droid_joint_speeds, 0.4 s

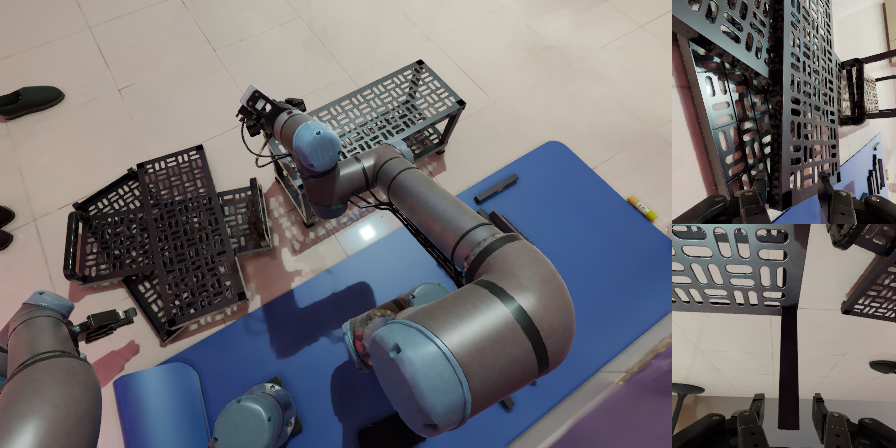R joints 84 -99 127 -177 -84 -3, 571 -123 367, 86 2 -50, -2 100 0, 45. L joints 122 -73 112 -96 -135 232, 369 403 123, 3 -81 -59, -9 -59 80, 48. Camera -2 24 1003, 34 -20 -92, -51 -86 0

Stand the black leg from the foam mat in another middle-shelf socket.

[-0.04, 0.01, 0.00, 0.03, -0.04, 0.01, 0.48, 0.00, 0.00, 0.00, 0.00, 0.00, 0.00, 0.44]
